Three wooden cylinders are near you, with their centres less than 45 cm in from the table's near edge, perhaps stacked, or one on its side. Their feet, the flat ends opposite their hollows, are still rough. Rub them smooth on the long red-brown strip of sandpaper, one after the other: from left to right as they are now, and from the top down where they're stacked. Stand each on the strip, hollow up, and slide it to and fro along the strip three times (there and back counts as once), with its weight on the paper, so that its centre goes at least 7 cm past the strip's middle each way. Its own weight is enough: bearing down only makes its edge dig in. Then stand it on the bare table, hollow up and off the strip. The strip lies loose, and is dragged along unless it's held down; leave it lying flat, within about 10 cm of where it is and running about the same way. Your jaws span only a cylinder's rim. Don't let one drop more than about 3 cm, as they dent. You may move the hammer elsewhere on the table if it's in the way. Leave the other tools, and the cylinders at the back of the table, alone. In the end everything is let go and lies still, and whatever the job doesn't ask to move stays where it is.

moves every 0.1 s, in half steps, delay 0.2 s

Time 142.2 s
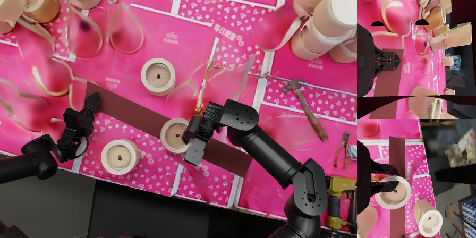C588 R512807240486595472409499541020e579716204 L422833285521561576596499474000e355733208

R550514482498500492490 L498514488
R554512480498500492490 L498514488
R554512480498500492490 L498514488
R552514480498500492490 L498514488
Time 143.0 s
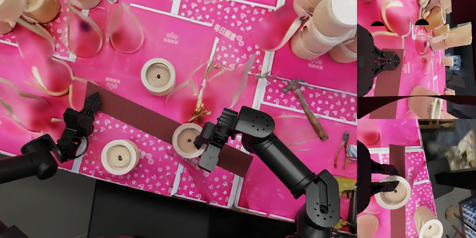C588 R522807236487595472409499541020e585715198 L422833285521561576596499474000e355733208

R494510506506500510490 L498514488
R484508508504500506490 L498514488
R478506510 L498514488
R472502514 L498514488
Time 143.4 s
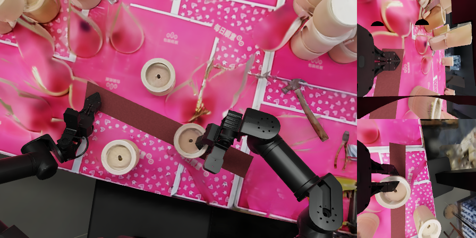C588 R522807237482595475408493540021e586715197 L422833285521561576596499474000e355733208

R466502518e480504522 L498514488
R462500518 L498514488
R456504522e474504530 L498514488
R452502518 L498514488
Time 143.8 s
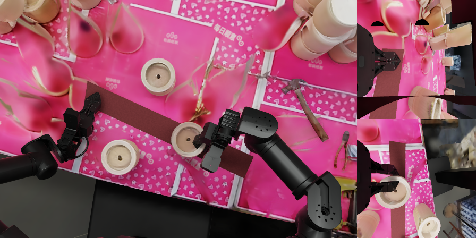C588 R520807239483595474409495541021e584715199 L422833285521561576596499474000e355733208

R478504510 L498514486
R474506512 L498514486
R472506514 L498514486
R464506518e474508522 L498514486
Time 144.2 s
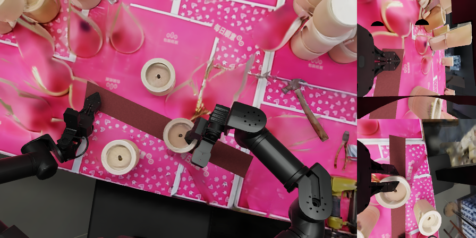C588 R512807241482595475409493540021e580716203 L421833285521561576596499474000e355733208

R464502516 L498514486
R474506508 L500514486
R474504510 L500514486
R470504510 L500514486
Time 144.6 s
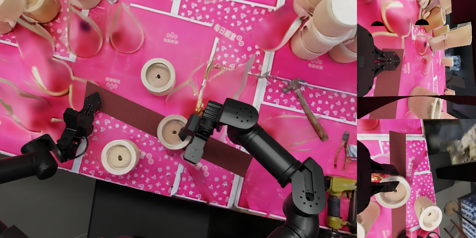C588 R507807244482595475409493540021e576717206 L421833285521561576597500474000e355733208

R472500510 L500514486
R472500512 L500514486
R476498510 L500514486
R476498512 L500514486
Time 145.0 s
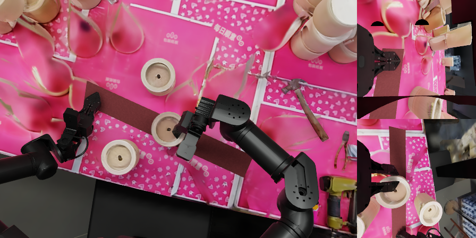C588 R502807246482595475409493540021e573718209 L421833285521561576597500474000e355733208

R474502512 L500514486
R472502512 L500514486
R472504510 L500514486
R472504510 L500514486
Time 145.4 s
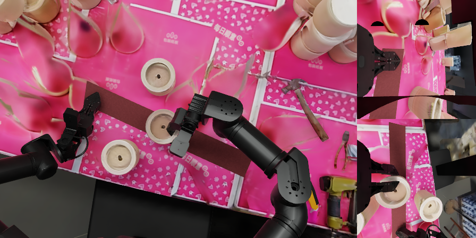C588 R497807249482595475409493540021e569718212 L421833285521561576597500474000e355733208

R476502510 L500514486
R476502510 L500514486
R474500510 L500514486
R472500512 L500514486
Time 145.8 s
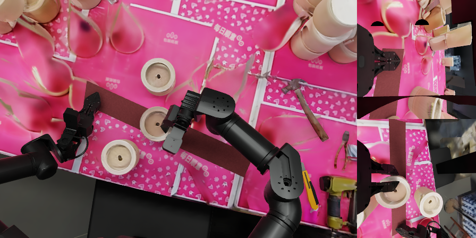C588 R491807251482595475409493540021e564719215 L421833285521561576597500474000e355733208

R470504512 L500514486
R470502512 L500514486
R476500510 L500514486
R476502508 L500514486
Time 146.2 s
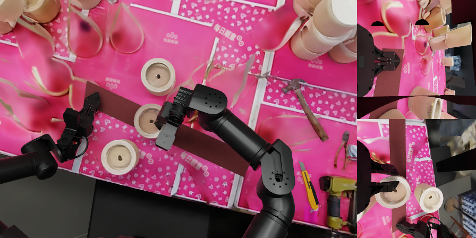C588 R486807253482595475409493540021e560720217 L421833285521561576597500474000e355733208

R474506510 L500514486
R470506510 L500514486
R470504510 L500514486
R476502508 L502514486
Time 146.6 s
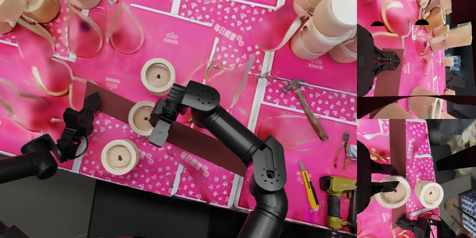C588 R481807256482595475409493540021e554720219 L421833285521561576597500474000e355733208

R500502498494500490490 L500514486
R520504488490500480490 L500514486
R530508484494498484490 L500514486
R534510486498498494490 L500514486
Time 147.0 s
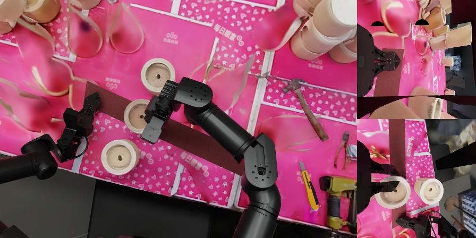C588 R478807257485595473409498541021e551721220 L421833285521561576597500474000e355733208

R542512484 L500514486
R544512484 L500514486
R546510484500500494490 L500514486
R548510484500500494490 L500514486
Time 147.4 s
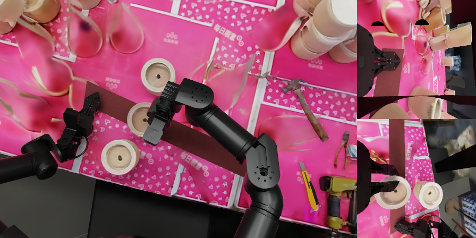C588 R482807254487595471409500540020e553720220 L421833285521561576597500474000e355733208

R544510488500500494490 L500514486
R542510488500500494490 L500514486
R546510488500500492490 L500514486
R548514486498500492490 L500514486
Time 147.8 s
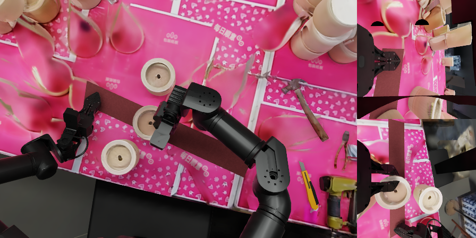C588 R487807251487595472409499540020e558719218 L421833285521561576597500474000e355733208

R548512486498500494490 L500514486
R550516484500500494490 L500514486
R550518482500500494490 L500514486
R546518484498500492490 L500514486
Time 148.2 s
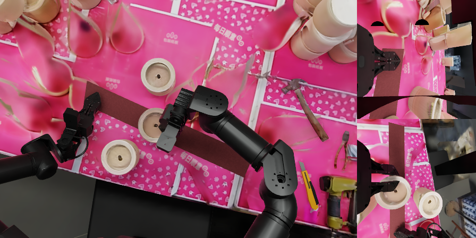C588 R492807249487595472409499540020e563719216 L421833285521561576596500474000e355733208

R550516482498500492490 L500514486
R554514482498500492490 L500514486
R556512482498500492490 L500514486
R554516482498500492490 L500514486
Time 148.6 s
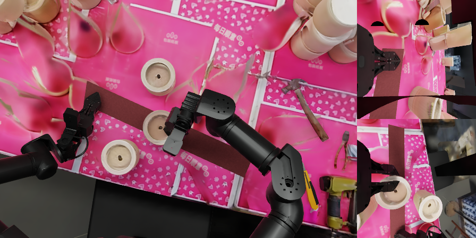C588 R496807247486595472409499541020e567718213 L421833285521561576596500474000e355733208

R552516482498500492490 L500514486
R552514482498500492490 L500514486
R550512482498500492490 L498514486
R550510484498500492490 L498514486
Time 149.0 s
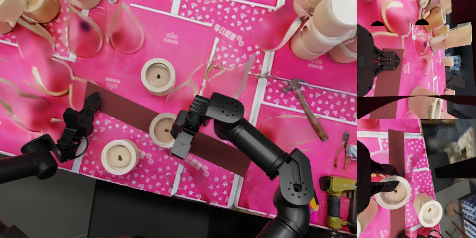C588 R502807245486595472409499541020e572717210 L421833285521561576596499474000e355733208

R550512482498500492490 L500514486
R550510482500500492490 L500514486
R550514482500498492490 L498514486
R548514482498500494490 L498514486
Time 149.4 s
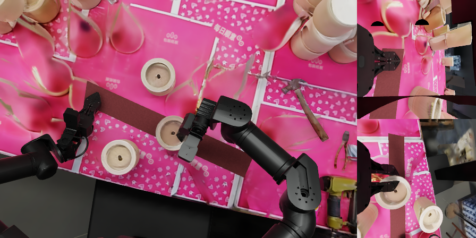C588 R507807243487595472409500541020e575717207 L421833285521561576596499474000e355733208

R548512484498500494490 L498514486
R548510484498500492490 L498514486
R536510488498500492490 L498514486
R534514488498500494490 L498514486
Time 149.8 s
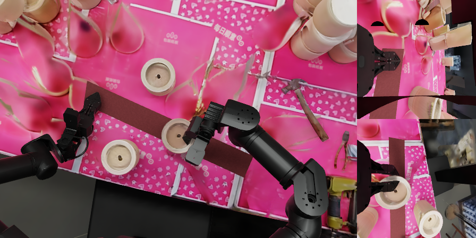C588 R512807240487595472409499541020e579716204 L421833285521561576596499474000e355733208

R536512486498500494490 L498514486
R538512486498500494490 L498514486
R538512486498500494490 L498514486
R536510486498500492490 L498514486
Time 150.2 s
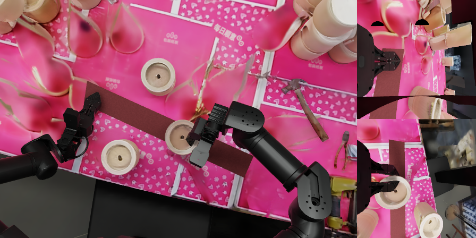C588 R515807239487595472409499541020e581715203 L421833285521561576596499474000e355733208

R534510488498500492490 L498514486
R532514488498500494490 L498514486
R530514488498500494490 L498514486
R530512488498500494490 L498514486
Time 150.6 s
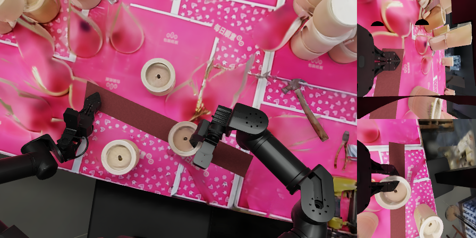C588 R518807238487595472409500541020e582715201 L421833285521561576596499474000e355733208

R532512488498500494490 L498514488
R530512488498500492490 L498514488
R530512488498500492490 L498514486
R530510488498498494490 L498514486
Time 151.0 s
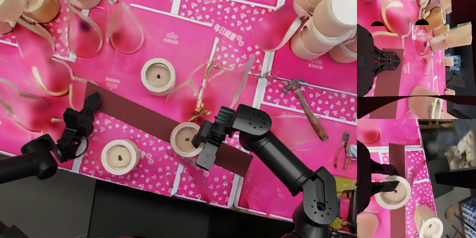C588 R520807237487595472409500541020e583715200 L421833285521561576596499474000e355733208

R532510488498498494490 L498514488
R530510490498500494490 L498514488
R530512490498500494490 L498514486
R530512490500500494490 L498514486
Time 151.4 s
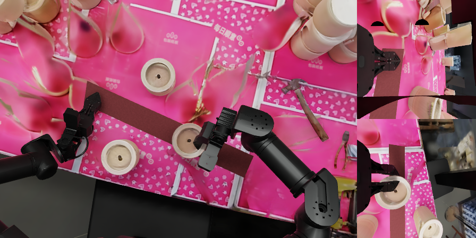C588 R521807237487595472409500540020e584714199 L421833285521561576596499474000e355733208

R528512490500500492490 L498514488
R526512490498500492490 L498514488
R524510492498500492490 L498514486
R524510494498500494490 L498514486
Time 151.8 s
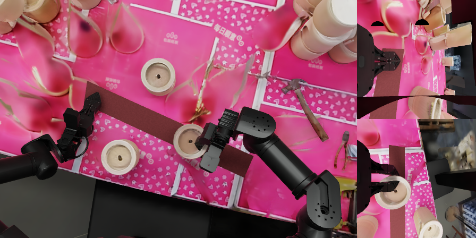C588 R522807236487595472409499540020e585714198 L421833285521561576596499474000e355733208

R524510494498500494490 L498514488
R500500500500500500490 L498514488
L498514486
R504502500 L498514486
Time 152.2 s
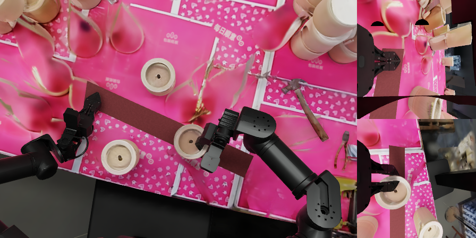C588 R523807236487595472408499540020e585714198 L421833285521561576596499474000e355733208

R504502498 L498514488
R504502498 L498514488
R504502498 L498514486
R504502498 L498514486
R504502498 L498514488
R504502498 L498514488
L498514486
L498514486
L498514488
R504488502 L498512488
R504476504 L498508488
R502468508 L498506488
R494468512 L498506488
R498476522502504504490 L498500490
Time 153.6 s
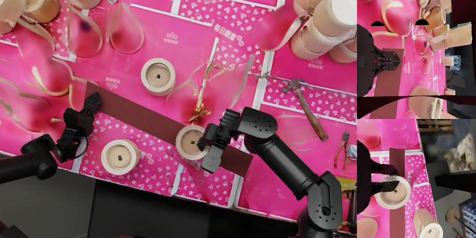C588 R524805235489595471408501540020e586713198 L421833285521562576596500473000e355733208

R502480530502508504490 L498494492
R504482536504508502490 L498490496
R502480536504506504490 L500484500
R502480536502506504490 L500484500
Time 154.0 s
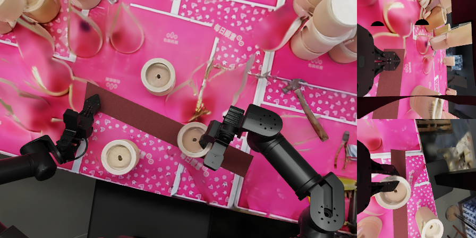C588 R526802238487595471410501543020e586712198 L421832283521563575596500473000e354732208

R500484526 L502490500
R498488528504504504490 L500486496500500500540
R500490532504506504490 L498480492500500500540
R502488536504508504490 L498476490502500500540
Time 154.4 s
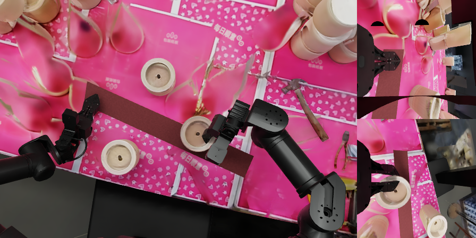C588 R528801242486595472411500546020e585712199 L421830283521563575596500473003e353730207

R502488534502506504490 L498478488500500498540
R500488536502506504490 L498480486500500498540
R502490538502506504490 L498478488500500500540
R502490536504506504490 L498478486500500500540
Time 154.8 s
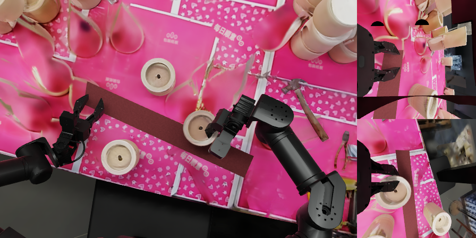C588 R531801248484595474414500551020e584712200 L420825281521563575596500474062e350727205

R500490532504506504490 L498480490500500500534
R500490530502506504490 L498482488500500500522
R500490532502506504490 L498478488500500500511
R502490534502506504490 L498478486
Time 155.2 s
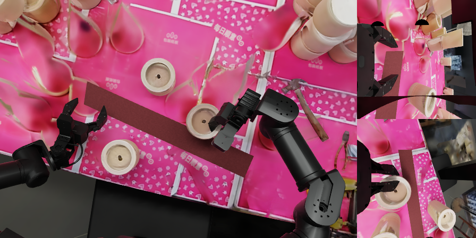C588 R533801253483595475416499554020e583712202 L420821279521563575596500474101e348725203

R502490536502506504490 L498476488
R500490536504506504490 L498476488
R500490532504506504490 L498478488
R498490530502506506490 L500480488
